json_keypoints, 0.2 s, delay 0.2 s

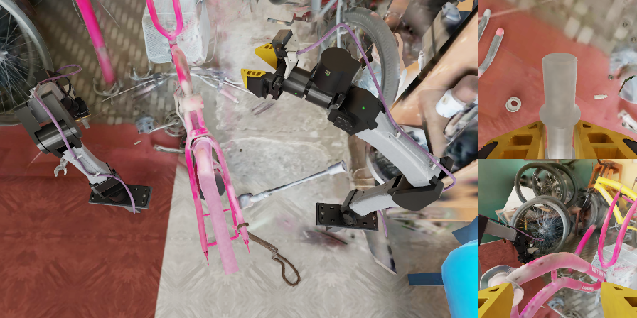R 193 -25 707, 41 91 -2, 91 -41 0, 59. L 277 603 246, 26 9 -96, 53 -84 7, 16. Camera -264 -29 1221, 40 2 -92, 9 -100 2
{"right": {"points": [143.4, -134.3, 709.6, 157.0, -8.8, 707.2, 228.7, -41.2, 707.3]}, "left": {"points": [245.8, 592.7, 361.8, 286.8, 587.9, 247.7, 267.8, 618.0, 245.2]}}

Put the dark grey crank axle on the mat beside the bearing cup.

{"right": {"points": [143.4, -134.3, 709.7, 156.6, -8.6, 707.3, 229.1, -41.4, 707.4]}, "left": {"points": [245.3, 616.9, 289.7, 263.7, 611.5, 170.8, 252.4, 628.0, 170.0]}}
